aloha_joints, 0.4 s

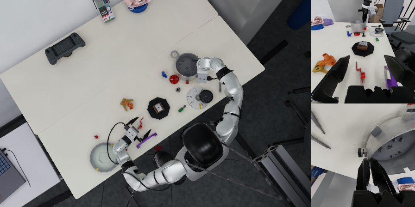R joints -76 -64 65 42 -32 -48 61, 345 -286 70, 21 -16 -97, 63 78 0, 4. L joints -20 55 -21 18 -42 -16 -71, 254 130 70, 18 -95 -26, -98 -19 1, 81. Camera 76 163 1440, 17 -10 -98, -56 -83 -1
[-0.341, 0.967, -0.361, 0.307, -0.738, -0.276, -1.238, 0.99, -1.327, -1.123, 1.126, 0.735, -0.554, -0.839, 1.061, 0.05]

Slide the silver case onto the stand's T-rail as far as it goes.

[-0.355, 0.963, -0.361, 0.323, -0.738, -0.276, -1.241, 1.00, -1.374, -1.255, 1.068, 0.411, -0.324, -0.681, 1.366, 0.00]
